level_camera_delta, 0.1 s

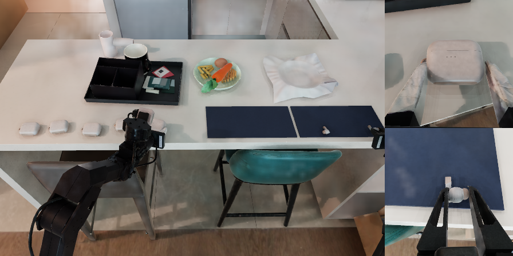R 629 714 557, -6 46 89, 100 -3 8, 23. L -117 715 564, 24 41 88, 97 -3 -25, 60. Camera 749, 1 79 62, 100 -1 0

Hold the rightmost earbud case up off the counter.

R480475482498489497477 L509478490505511496460
